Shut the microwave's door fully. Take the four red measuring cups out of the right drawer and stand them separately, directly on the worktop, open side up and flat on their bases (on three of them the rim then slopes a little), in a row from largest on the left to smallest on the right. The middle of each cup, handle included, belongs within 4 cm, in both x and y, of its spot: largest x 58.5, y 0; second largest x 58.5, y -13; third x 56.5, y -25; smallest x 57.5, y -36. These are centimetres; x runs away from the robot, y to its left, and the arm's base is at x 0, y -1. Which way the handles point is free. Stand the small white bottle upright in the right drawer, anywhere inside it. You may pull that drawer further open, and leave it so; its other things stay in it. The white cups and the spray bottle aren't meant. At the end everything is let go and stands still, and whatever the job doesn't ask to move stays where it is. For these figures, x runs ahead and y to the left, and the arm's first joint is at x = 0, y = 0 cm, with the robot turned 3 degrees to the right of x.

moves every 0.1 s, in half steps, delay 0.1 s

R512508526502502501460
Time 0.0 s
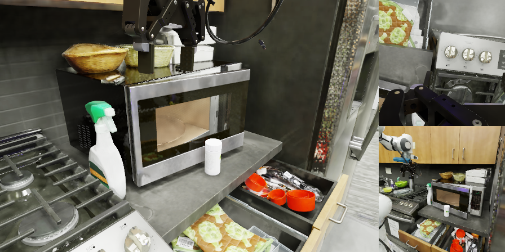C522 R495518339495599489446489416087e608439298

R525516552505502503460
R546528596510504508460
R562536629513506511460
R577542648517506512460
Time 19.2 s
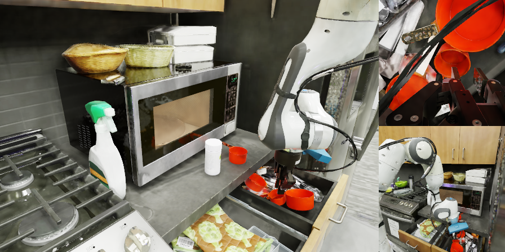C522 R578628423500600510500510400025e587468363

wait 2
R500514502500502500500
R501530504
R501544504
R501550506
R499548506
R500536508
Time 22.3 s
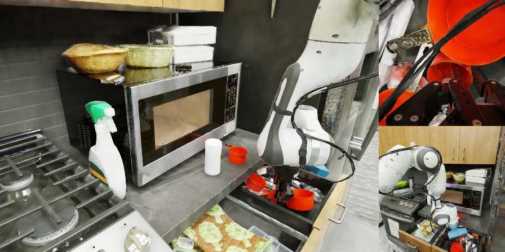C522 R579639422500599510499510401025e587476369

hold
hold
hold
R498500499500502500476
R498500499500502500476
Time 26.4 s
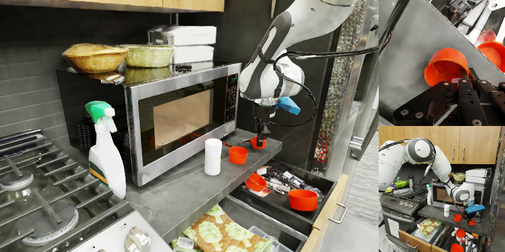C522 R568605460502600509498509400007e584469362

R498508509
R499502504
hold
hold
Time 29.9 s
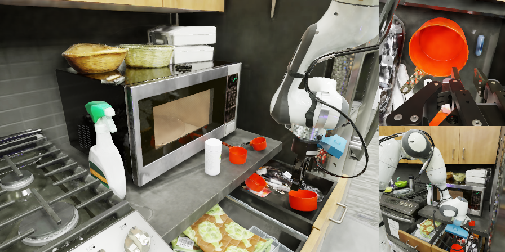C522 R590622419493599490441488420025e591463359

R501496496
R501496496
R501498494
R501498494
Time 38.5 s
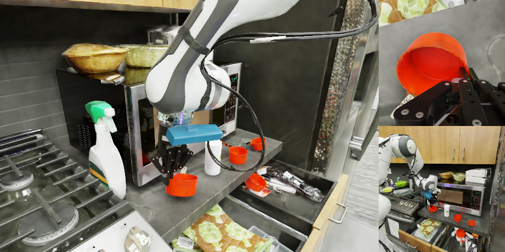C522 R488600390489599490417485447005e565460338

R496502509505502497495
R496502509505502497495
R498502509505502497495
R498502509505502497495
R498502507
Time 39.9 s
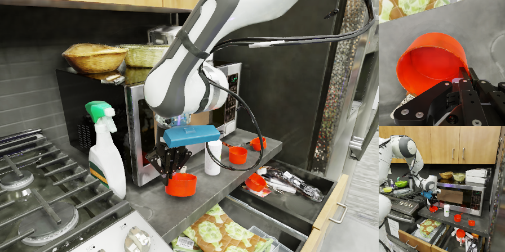C522 R487600391490599492416487447005e564461338

R502500500500500500540
R502498500500500500540
R502498500500500500540
R504482501500500500540
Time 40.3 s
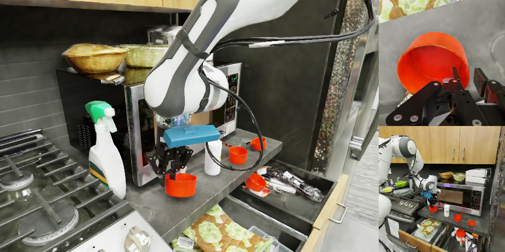C522 R487600391490599492416487447030e564461338

R506464501500500500540
R517440512500500500533
R529418520498500500524
R562408543499496496515
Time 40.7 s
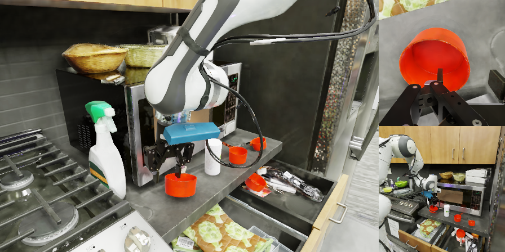C522 R487597393489599494416488447066e565460337

R589408563501492494506
R612418580502490491500
R623430585502488489500
R620446580500486490500
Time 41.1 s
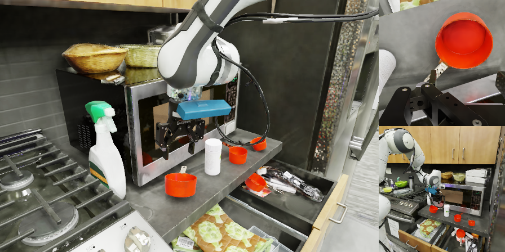C522 R497586405491600497416491446077e571456336

R610458572500486490500
R593470560500486490500
R579478555498488492500
R564486544498488492500
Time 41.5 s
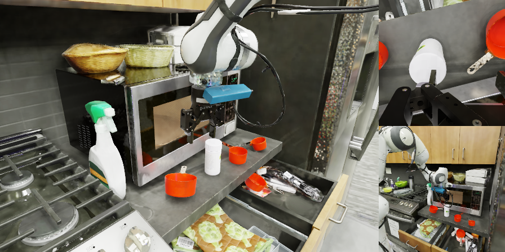C522 R513581419496600500418497443077e576454338

R554490538497490495500
R541498527497490495500
R529504520495492495500
R518504508495492497500
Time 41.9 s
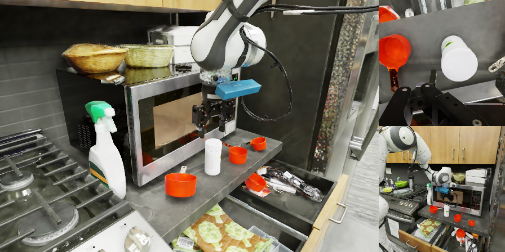C522 R520580426498600502419499441077e578454339

R509504502495494497500
R506502499495494497500
R504500499495494497500
R504500499496496499500
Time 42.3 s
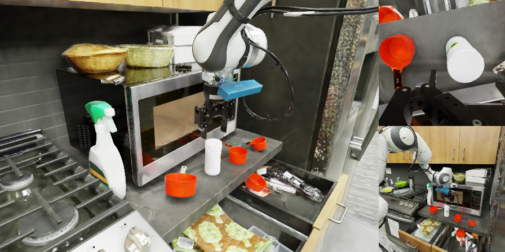C522 R521581427499600502420500440077e578454340

R504500499494496499500
R504500499494496499500
hold
hold
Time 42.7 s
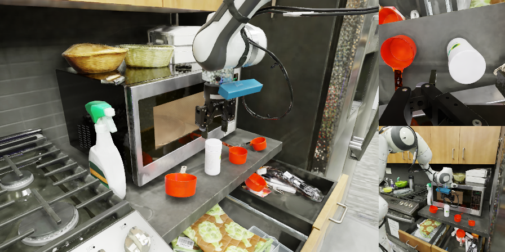C522 R522581427500600500421500439077e578454340

R495500497
R495500495
R495500495
R497500495
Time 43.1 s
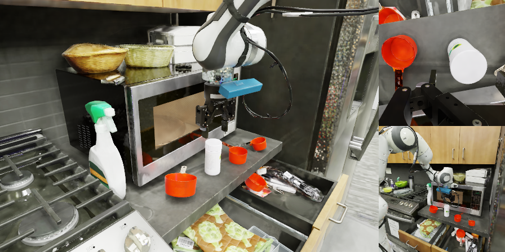C522 R522581427500600499421500438077e578454341

hold
hold
hold
hold
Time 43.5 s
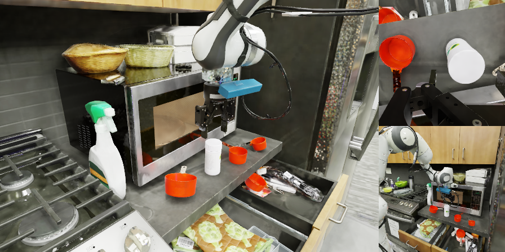C522 R522581427499600499421499439077e578454341

R501516494
R500532490
R500532490
R499540494
R498540499
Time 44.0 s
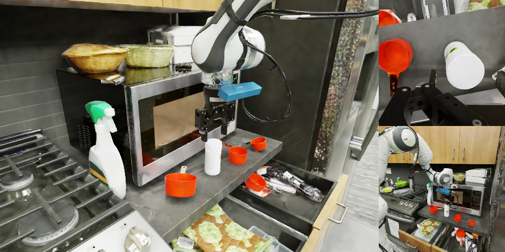C522 R522584425500600497421498439077e577455341

R499538502507500502500
R499534502507500502500
R499528502507500502500
R499524502
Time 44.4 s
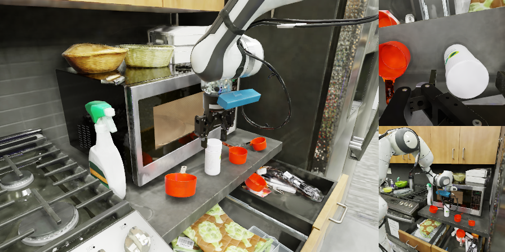C522 R522589425501600497421499439077e576457343

R499522502
R499522502
R499522502
R499516502
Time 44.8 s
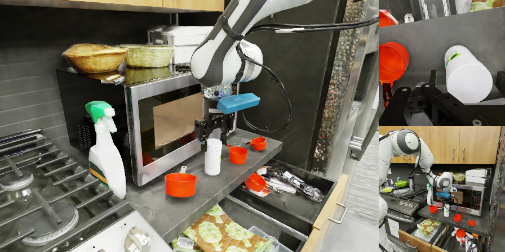C522 R522591425501600497421499439077e575458344

R499512502
R499506502
R499504502
hold
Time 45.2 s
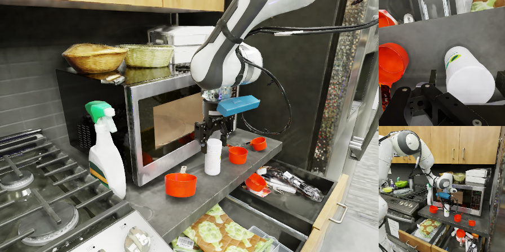C522 R522593425501600497421499439077e574459345

hold
hold
hold
hold
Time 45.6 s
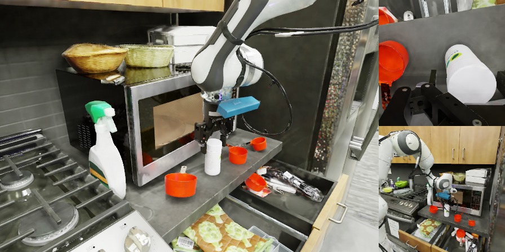C522 R522593425500600499421499439077e574459345

hold
R500496498
R500496498
R500496498
R500496498
R500496498
R501496498
R501496498
R501496498
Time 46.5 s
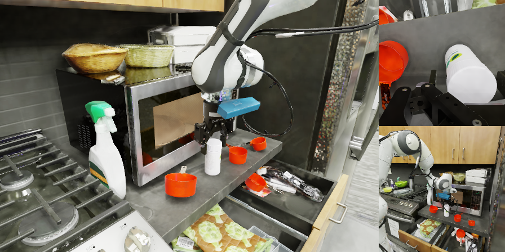C522 R522594425499600500421499439077e574459345

hold
hold
hold
hold
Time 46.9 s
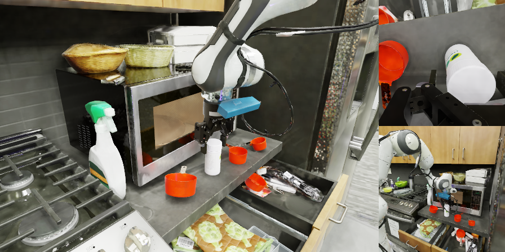C522 R522593425499600500421499439077e574458344

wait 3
R500500500500500498460
R500500500500500498460
R500500500500500498460
R500500500500500498460
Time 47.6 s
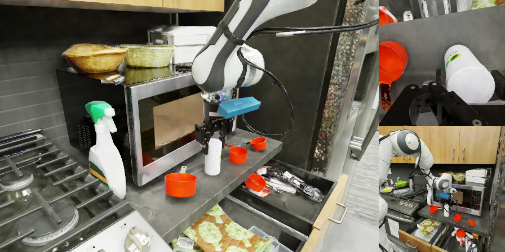C522 R522593425499600500421499439060e574458344

R502500501500500498460
R502500501500502498460
R506482501500502498460
R513466501500502498460
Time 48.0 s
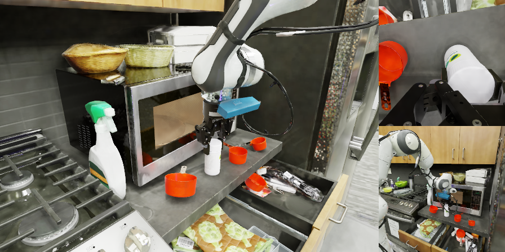C522 R522593425499600500421499439052e575458344

R544452496500500500490
R574442492500498500490
R619452480500492500490
R651466470500486500490
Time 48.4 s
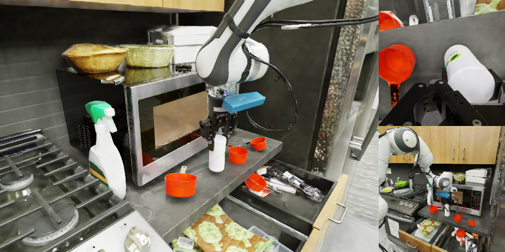C522 R527589425500600499421500439052e578455342

R670486463500482500490
R674500462502480501490
R669514466505480503490
R661524467507480504490
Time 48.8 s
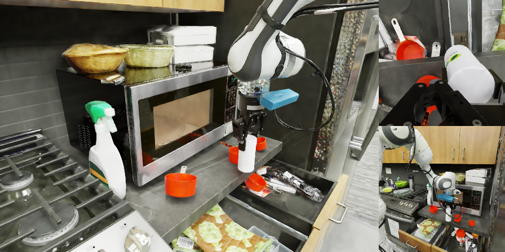C522 R551588420501600497426498433052e587449337

R655534469507480504490
R652542472507480504490
R640556475507480504490
R633568478507480504490
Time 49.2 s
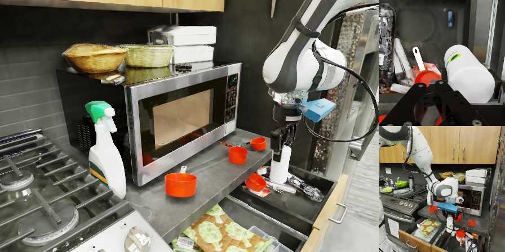C522 R575594415501600496432498426052e594447336

R610584486507484502490
R591598494506488501490
R561608504506492501490
R539612509506494501490
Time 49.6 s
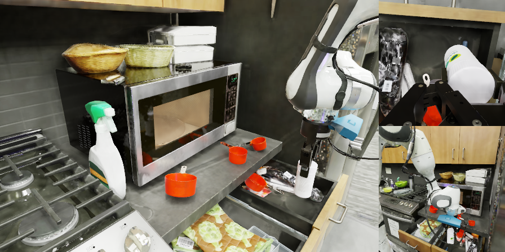C522 R593605410500600497438497422052e597449341

R520602514504496501490
R511592518
R502572526
R499556529506500501490
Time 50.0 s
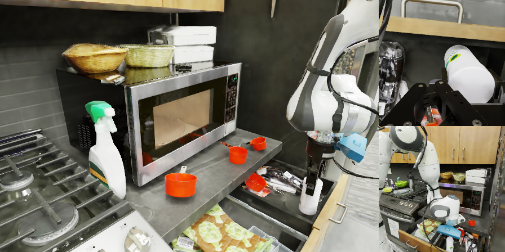C522 R597618408500600496439497421052e596456352

R497544530506500501490
R496536528506500501490
R496526528507500502490
R498520525507500502490
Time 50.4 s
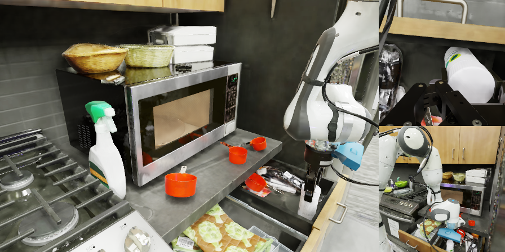C522 R597624408500600496439497420052e596460357

R498514525507500502490
R500510525507500502490
R497508523506500501490
R497508523506500501490
